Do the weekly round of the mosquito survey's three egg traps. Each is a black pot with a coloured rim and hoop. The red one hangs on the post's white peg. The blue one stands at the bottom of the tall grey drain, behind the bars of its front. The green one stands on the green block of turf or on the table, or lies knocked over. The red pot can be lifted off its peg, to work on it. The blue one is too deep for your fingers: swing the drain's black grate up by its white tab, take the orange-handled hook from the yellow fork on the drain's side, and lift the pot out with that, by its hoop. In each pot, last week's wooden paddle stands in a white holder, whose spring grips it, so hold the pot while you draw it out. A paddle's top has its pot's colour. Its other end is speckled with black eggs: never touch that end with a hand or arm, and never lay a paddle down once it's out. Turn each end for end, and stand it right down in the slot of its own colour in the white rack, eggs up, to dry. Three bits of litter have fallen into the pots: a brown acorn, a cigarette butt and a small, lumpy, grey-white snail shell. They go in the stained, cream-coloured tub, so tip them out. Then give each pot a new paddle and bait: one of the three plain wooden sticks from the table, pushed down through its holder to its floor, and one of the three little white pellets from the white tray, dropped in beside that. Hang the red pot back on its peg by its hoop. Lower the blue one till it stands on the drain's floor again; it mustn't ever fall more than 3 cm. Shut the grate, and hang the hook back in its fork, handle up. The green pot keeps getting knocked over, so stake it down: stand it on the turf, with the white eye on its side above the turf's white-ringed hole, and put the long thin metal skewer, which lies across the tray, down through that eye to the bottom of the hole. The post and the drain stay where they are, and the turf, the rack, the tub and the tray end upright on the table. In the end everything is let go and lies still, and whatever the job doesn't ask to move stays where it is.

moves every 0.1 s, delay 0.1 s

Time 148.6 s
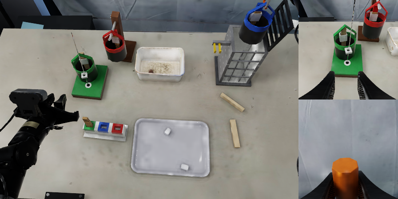C564 R581597386503516599600498497024 L435657330509551586599501489027

R452485469502493501490
R449484463503492501490
R451485461503491501490
R452487460503491501490
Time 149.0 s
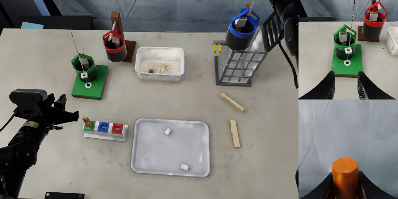C564 R564596378495518598600498505024 L435657330509551586599501489027

R453489460503490501490
R454491460504490501490
R453493461504488502490
R452494463504487502490
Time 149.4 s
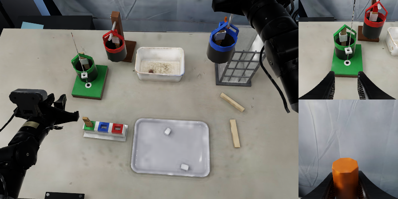C564 R548598368485519597599497516024 L435657330509551586599501489027

R451495464505485502490
R451497465505485502490
R451499467505484502490
R451501468504483503490
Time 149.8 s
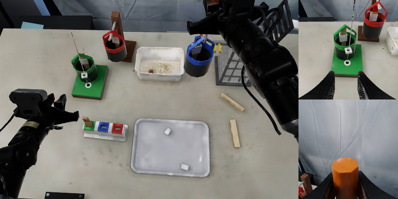C564 R531602359470519594595497531024 L435657330509551586599501489027

R451504470504483503490
R451506470503482503490
R451508472504483503490
R452509473504484504490
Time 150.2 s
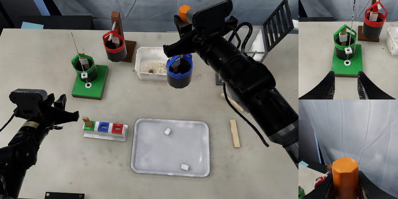C564 R515609352453519586588497548024 L435657330509551586599501489027

R454514477503486504490
R456519481503487503490
R461526487502491503490
R465528492502494503490
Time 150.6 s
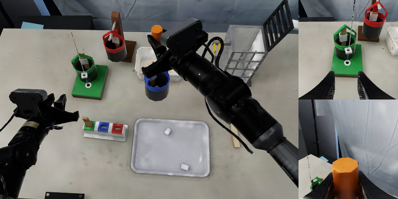C564 R500618347441518579580497560024 L435657330509551586599501489027

R475525498502499504490
R484520502503503504490
R494515506503508503490
R502512510503511503490
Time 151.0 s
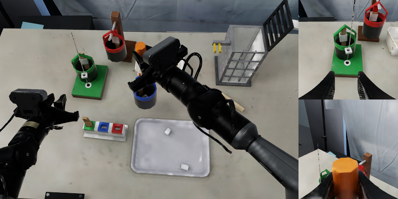C564 R493630348440518578579498561024 L435657330509551586599501489027

R510511513503514503490
R516512515502516503490
R524512517502520502490
R530512518502523502490
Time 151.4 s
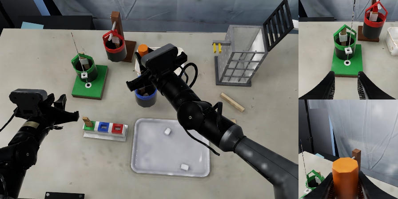C564 R497636352454516587588498547024 L435657330509551586599501489027

R532512514501523502490
R530513510501520502490
R520515505501513501490
R511518501501507501490
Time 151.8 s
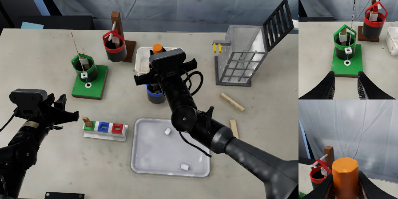C564 R508643357475516596597498526024 L435657330509551586599501489027

R504516499501503501490
R500512497
R498507497
R498505497503500502490
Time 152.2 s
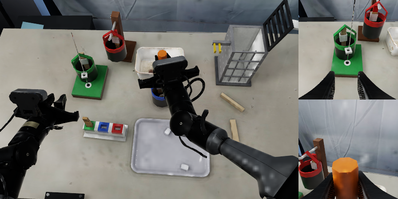C564 R509650357478517596597498523024 L435657330509551586599501489027

R499504498503500502490
R499505498
R499509497
R499512496
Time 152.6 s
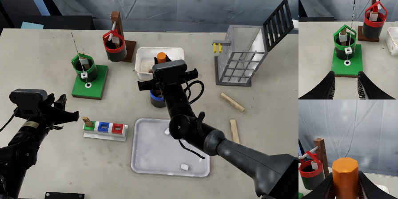C564 R509652357477514596597499523024 L435657330509551586599501489027

R499513495
R499512495
R499508496
R498503496
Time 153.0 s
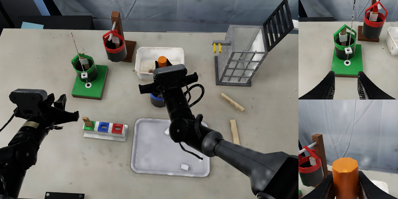C564 R509656356478514597597499522024 L435657330509551586599501489027

R498501497
R498500497
R498500497
R498500497
R498500497
R498500497
R499500497
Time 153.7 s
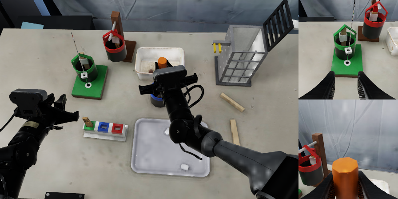C564 R509656356478514596597499523024 L435657330509551586599501489027

R500500498
hold
hold
hold
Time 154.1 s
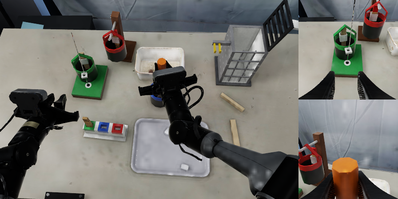C564 R509657355477514596597499523024 L435657330509551586599501489027

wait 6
R502497496
R505496492
R505496488
R505498487
R505499486499500500490
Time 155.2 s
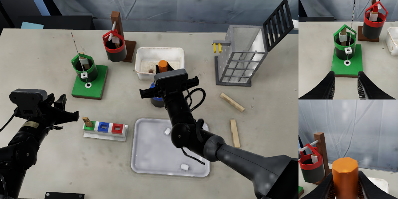C564 R510655352477513596597498524024 L435657330509551586599501489027

R506501486
R506501486
R506501486
R505494490
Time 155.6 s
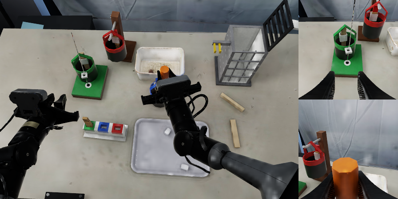C564 R511655347476514596597499524024 L435657330509551586599501489027

R504488494
R503482498
R502481500
R499479500
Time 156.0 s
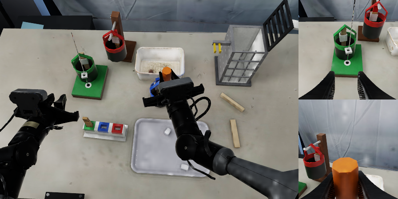C564 R512651345477513596597498523024 L435657330509551586599501489027

R498478501
R509485507498503500490
R519493513498506500490
R541503525498512501490
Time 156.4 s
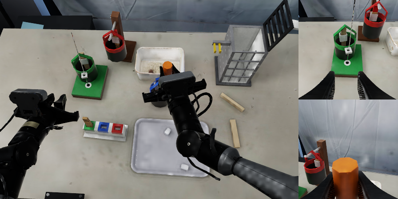C564 R513646346479513597598498522024 L435657330509551586599501489027

R557508534499517501490
R569511540499520501490
R574514542499522500490
R568516539499520499490
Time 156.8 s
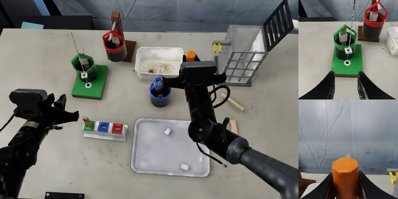C564 R535647357500513599600499500024 L435657330509551586599501489027

R562515536499518499490
R547511533500514500490
R534506531500510500490
R519502529500506500490
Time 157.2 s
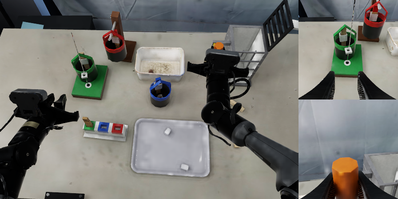C564 R553651366518514597598498482024 L435657330509551586599501489027

R509500528
R503501520
R500503512
R499504506
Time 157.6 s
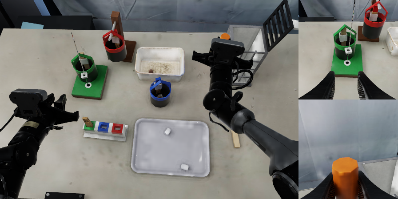C564 R556651371521513597598500479024 L435657330509551586599501489027

R499503505
R499503505
R499503505
R499503504
R499504504
R499504504
R499504504
R499504504
R499503504
R500503504
R500501503
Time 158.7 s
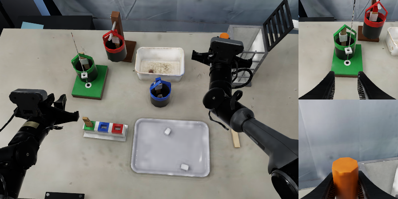C564 R556651372520514597598499480024 L435657330509551586599501489027

R500501502
hold
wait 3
R500500503 L516498506502504497540
R501499505 L531497511504508495540
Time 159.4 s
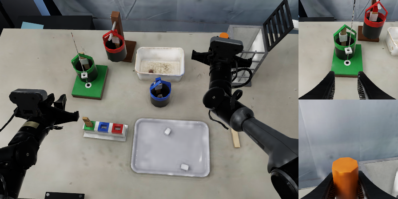C564 R556651373520514597598499480024 L436657331510550586599500488042

R501499506 L551496517505512491540
R501500507 L563497521506514489539
R500501507 L569504523503512490526
R500501507 L570508525502509491510
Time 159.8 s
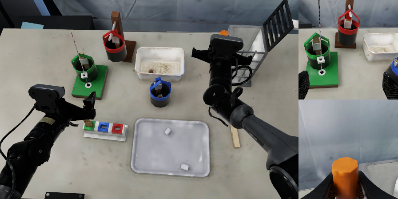C564 R556651375520514597598499480024 L456657335528544585596490473098

R500501507 L563512524500505495500
R500500505 L544513518498500498500
R500500505 L542518517497498501500
R500499503 L548529516495498504500
